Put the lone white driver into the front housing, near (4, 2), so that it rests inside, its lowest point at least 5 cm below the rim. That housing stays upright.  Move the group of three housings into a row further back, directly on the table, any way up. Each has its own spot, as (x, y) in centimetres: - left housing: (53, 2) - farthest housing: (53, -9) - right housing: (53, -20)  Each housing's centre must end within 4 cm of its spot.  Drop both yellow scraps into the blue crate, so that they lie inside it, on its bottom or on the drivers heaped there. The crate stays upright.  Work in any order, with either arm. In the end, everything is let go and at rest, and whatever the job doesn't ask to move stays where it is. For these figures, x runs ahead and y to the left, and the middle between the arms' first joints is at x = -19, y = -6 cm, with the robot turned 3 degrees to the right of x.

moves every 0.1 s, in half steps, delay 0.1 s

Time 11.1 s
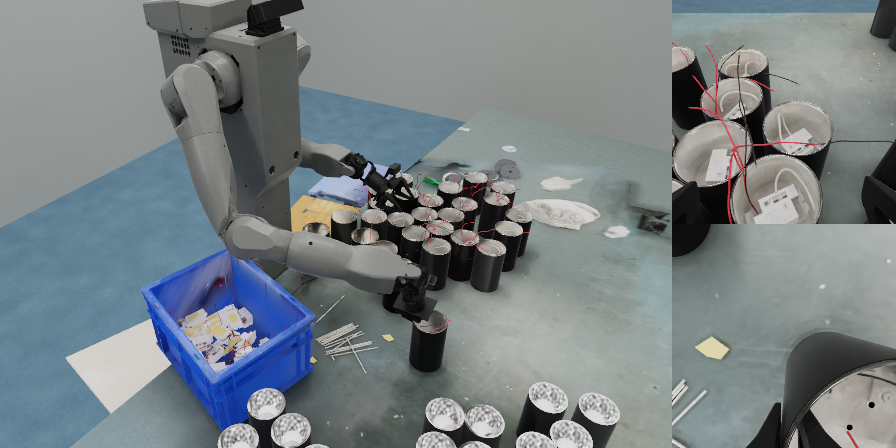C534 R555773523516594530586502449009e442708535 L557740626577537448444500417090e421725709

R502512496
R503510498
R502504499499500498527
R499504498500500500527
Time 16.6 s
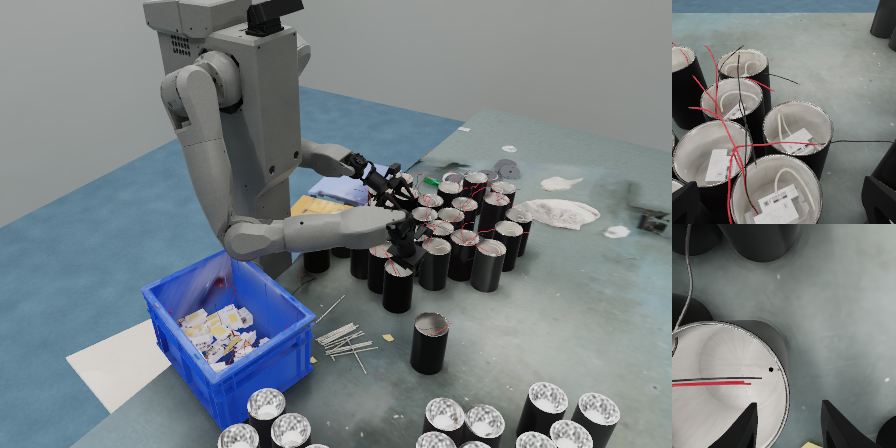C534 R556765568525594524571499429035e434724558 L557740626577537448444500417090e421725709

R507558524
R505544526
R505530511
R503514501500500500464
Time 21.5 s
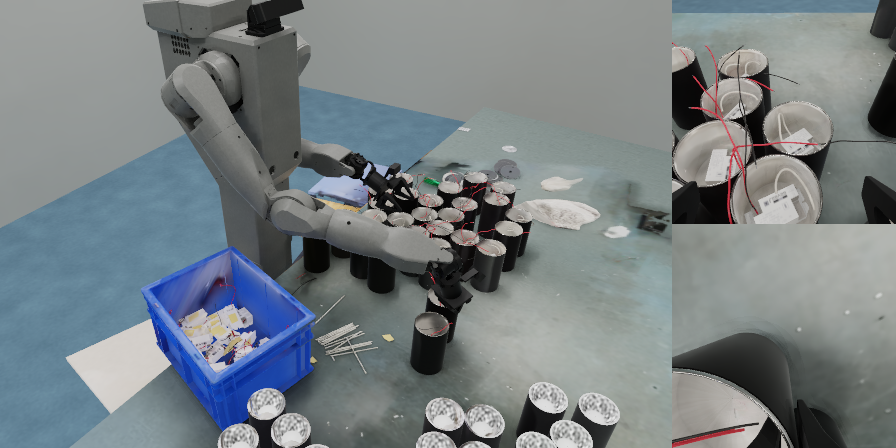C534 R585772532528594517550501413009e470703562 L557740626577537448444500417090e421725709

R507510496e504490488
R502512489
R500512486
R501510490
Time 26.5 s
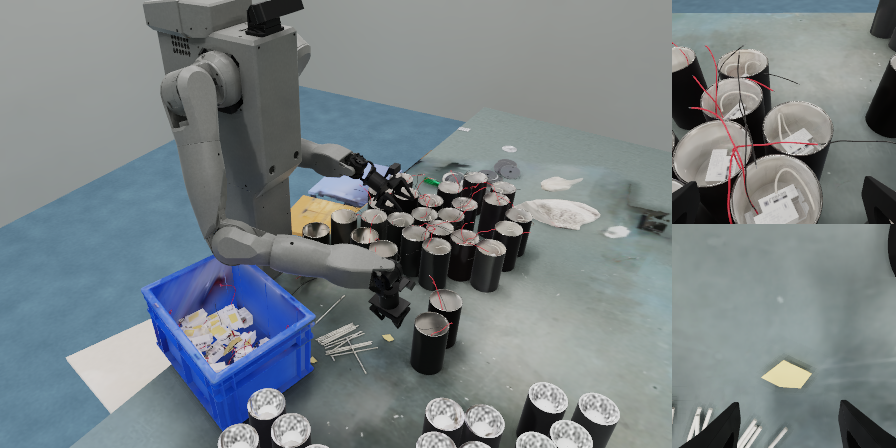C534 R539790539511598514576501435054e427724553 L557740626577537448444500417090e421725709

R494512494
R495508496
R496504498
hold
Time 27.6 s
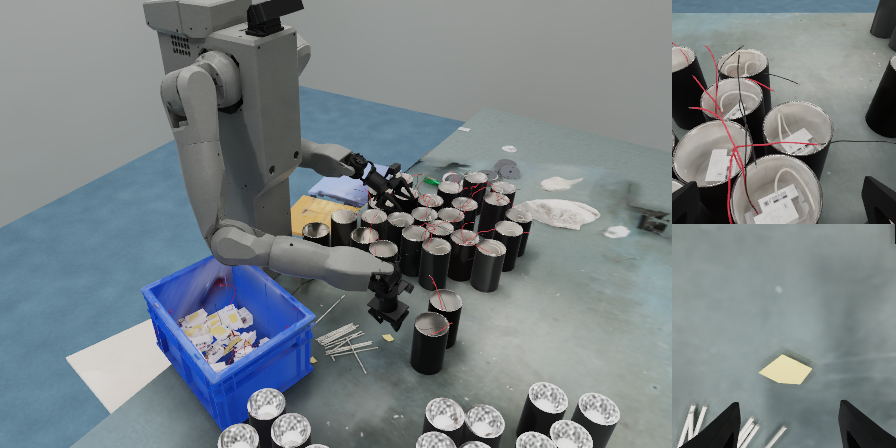C534 R537792538511598514576501435054e426725553 L557740626577537448444500417090e421725709

hold
R501508502
R501516502
R501534504
R503546508
R503548512
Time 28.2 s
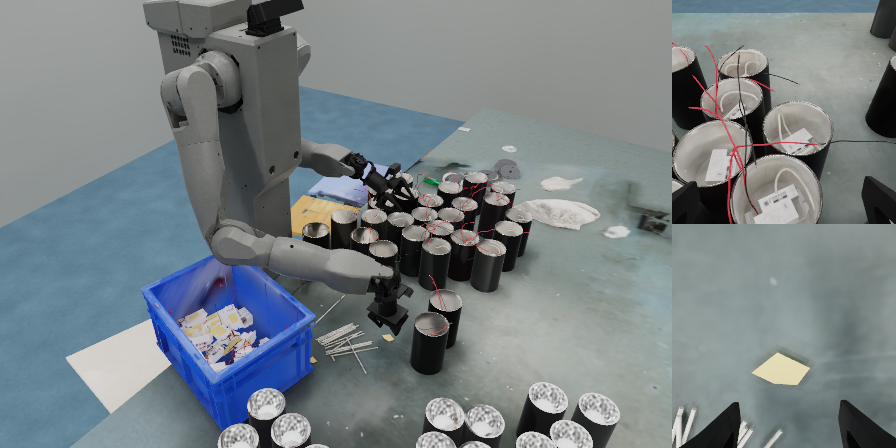C534 R537797536511599513576500435054e427725554 L557740626577537448444500417090e421725709

R503542515
R505528511
R506516508
R507510507
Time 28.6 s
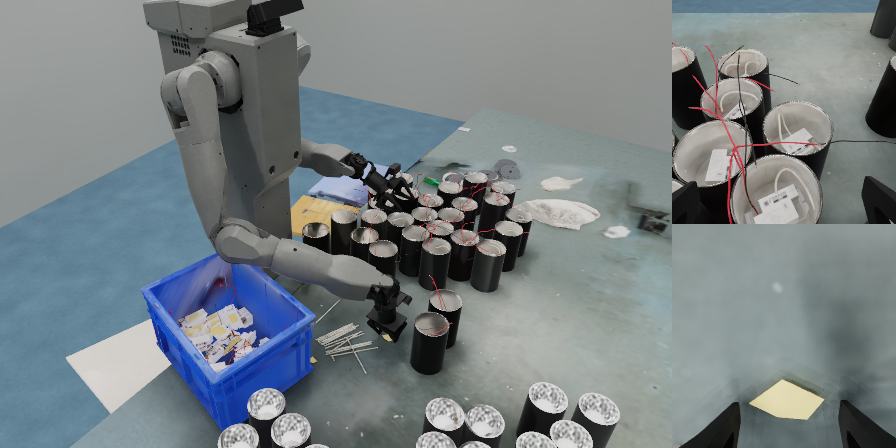C534 R537804538510599513576501435054e429725556 L557740626577537448444500417090e421725709

R506508506
R505510504
R505512504
R507510503499500498460
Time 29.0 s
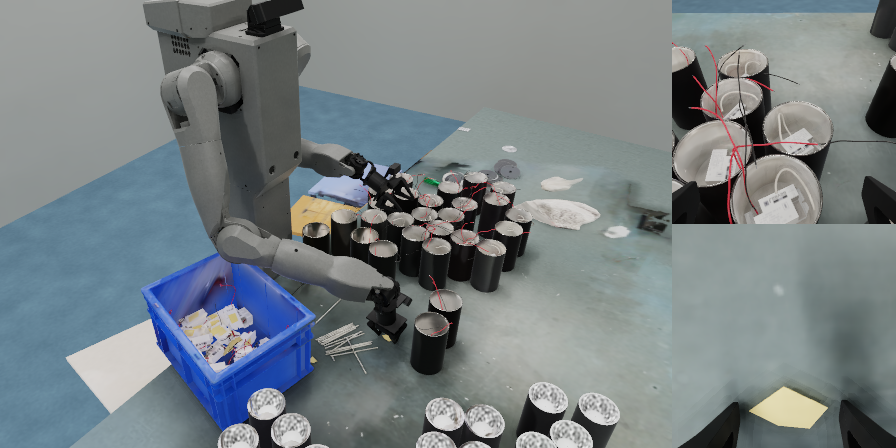C534 R537805538510598515576502435055e429725556 L557740626577537448444500417090e421725709

R505510504499500498460
R507506500495502496460
R509506496494502494473
R506508498495500496473
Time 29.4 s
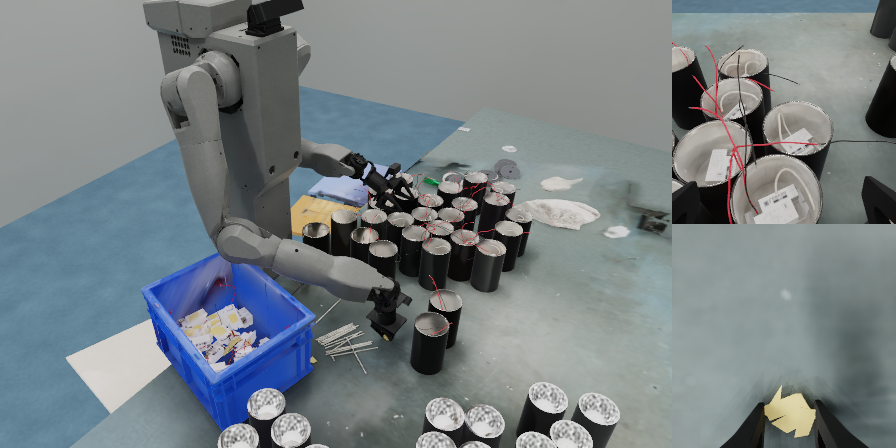C534 R537805538510598515576502435027e430725557 L557740626577537448444500417090e421725709

R501508502499500498473
R500494500
R500478500
R497462499
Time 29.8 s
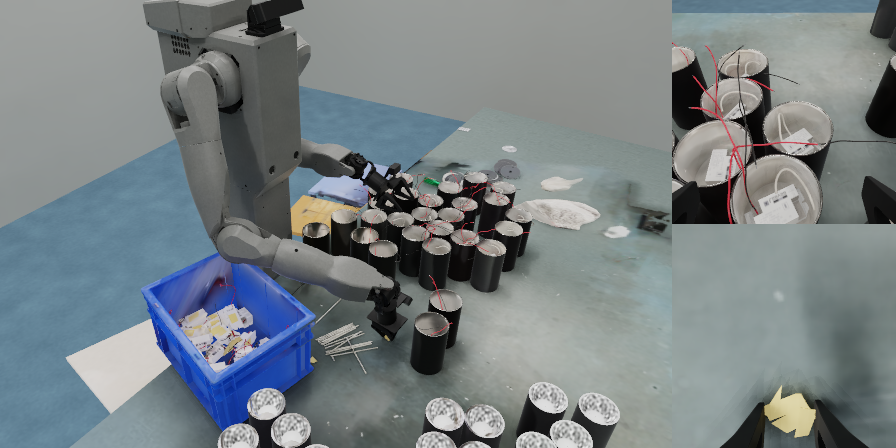C534 R537804539511598515577501436027e429725556 L557740626577537448444500417090e421725709

R497448492
R499450488
R498458489
R497476492
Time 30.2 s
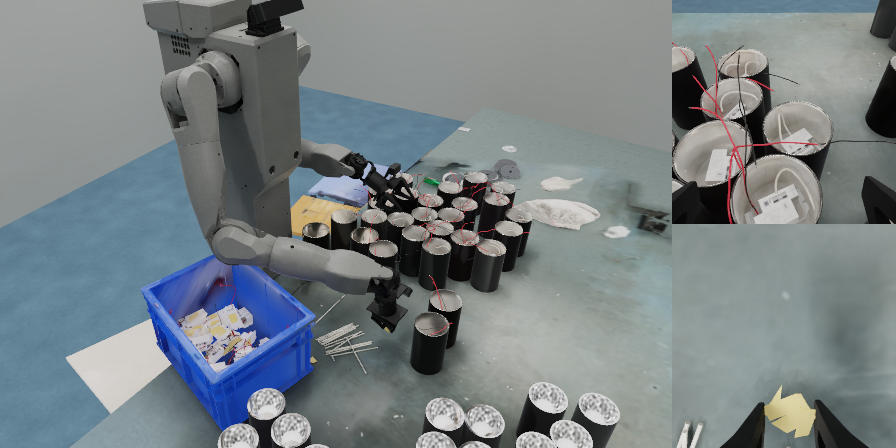C534 R537795539511598515577501436027e426725554 L557740626577537448444500417090e421725709

R499490496
hold
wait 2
R489492495
R479482494
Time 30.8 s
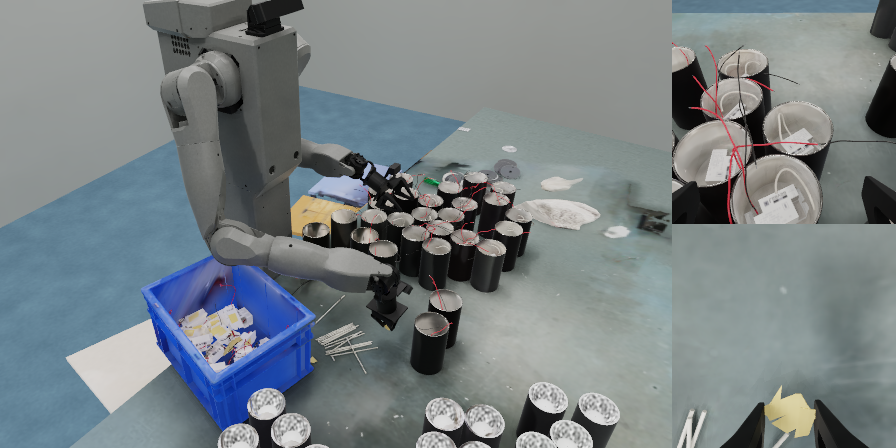C534 R537793538511598515577501436027e424725552 L557740626577537448444500417090e421725709

R456464484
R440452475
R425444470
R421442468499502498490
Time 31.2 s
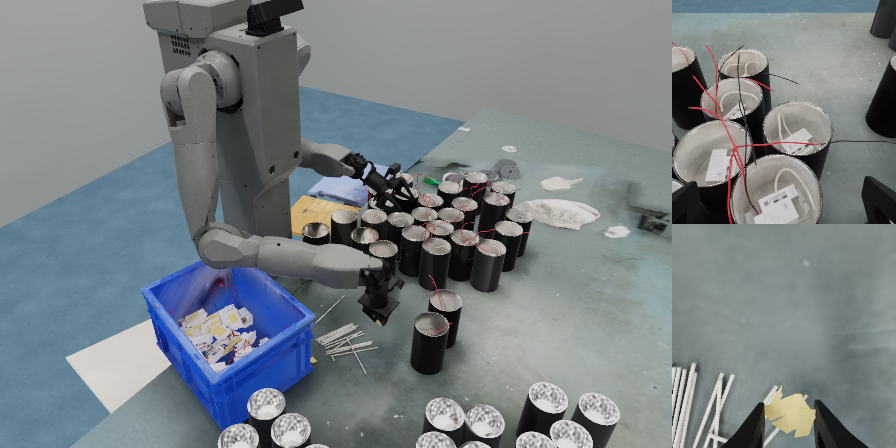C534 R527784535511598515577501436027e414725548 L557740626577537448444500417090e421725709

R420440474
R419442475502500499490e412478448
R420442477e415472444
R419438468
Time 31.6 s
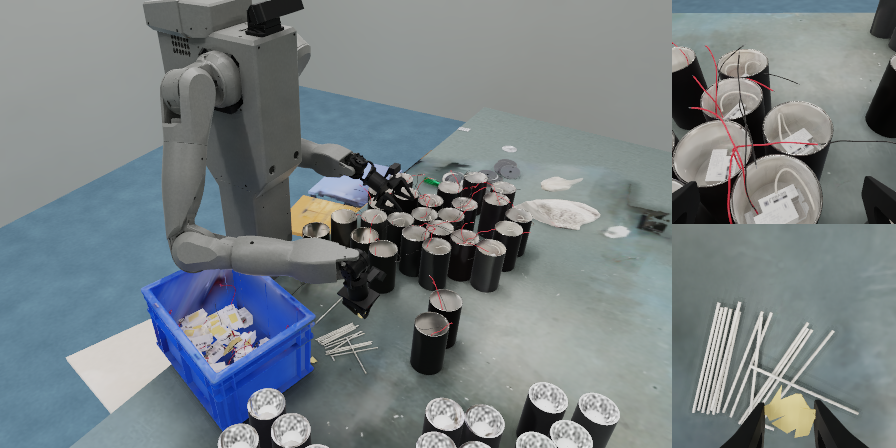C534 R512773532512598517577501436027e399723541 L557740626577537448444500417090e421725709

R419436468499500498490
R421440475
R420442481503500501490e415452448
R420442481e416442443
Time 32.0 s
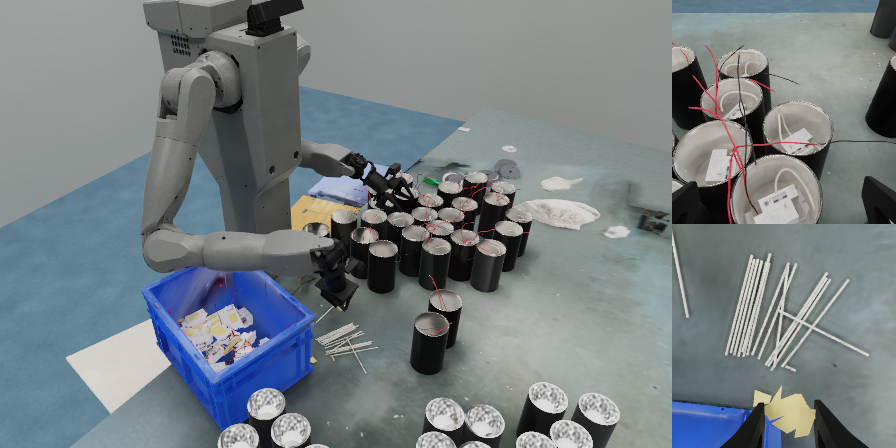C534 R498760526513598518576501435027e383716532 L557740626577537448444500417090e421725709

R419440472e414438447
R419440465499500498490
R426456472
R430470484
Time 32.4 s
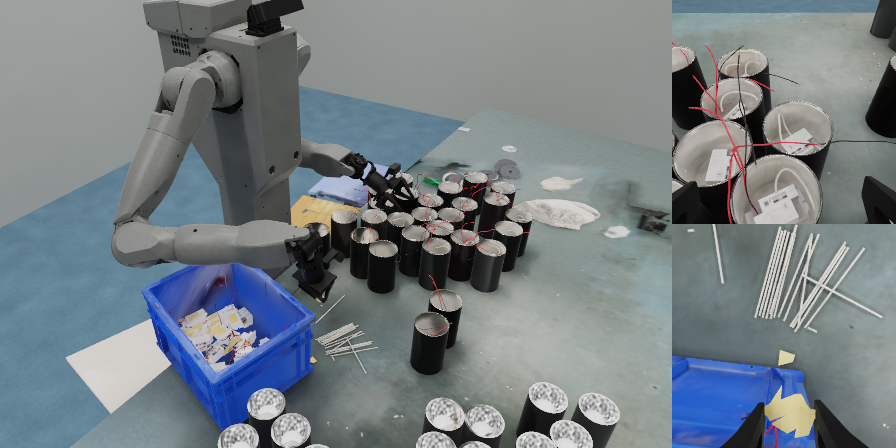C534 R484748519515597517575500434027e369706524 L557740626577537448444500417090e421725709

R435476493e431440472
R437476492502498499490e431434469
R434478477
R432484473
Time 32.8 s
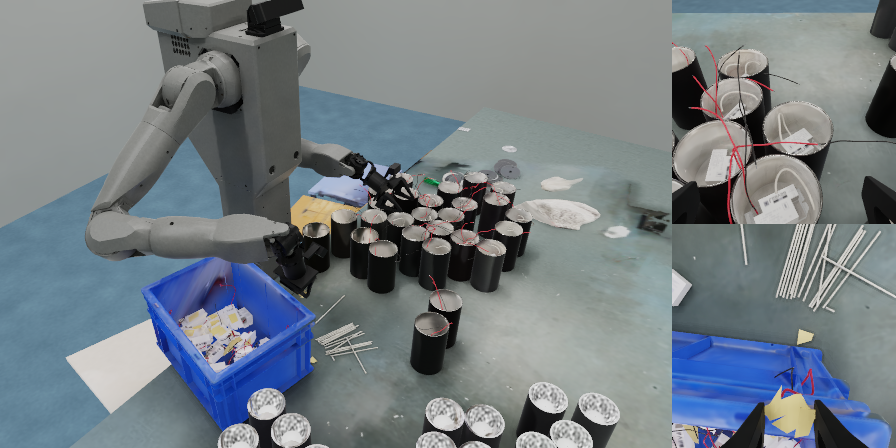C534 R472742517516597518576500434027e357697521 L557740626577537448444500417090e421725709

R432508488502498503490
R431522498506498501490
R435530493e440462511
R438528490e447464511
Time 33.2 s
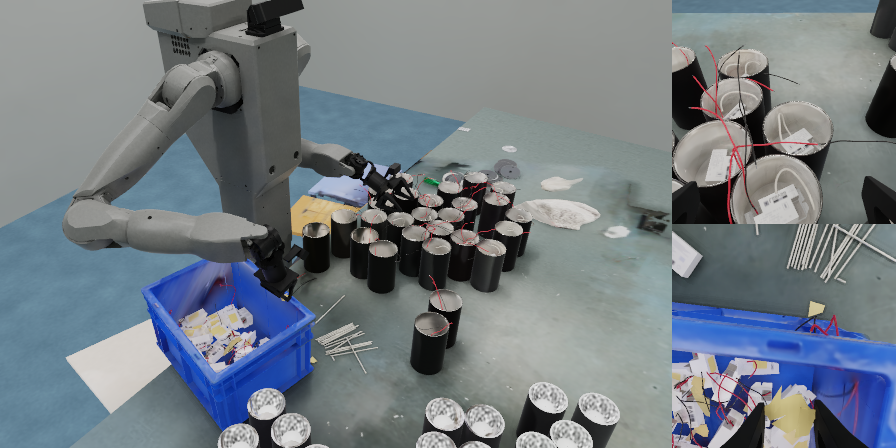C534 R461744514517597520575500434027e346690522 L557740626577537448444500417090e421725709

R450522493
R463516495
R471514500
R475512495
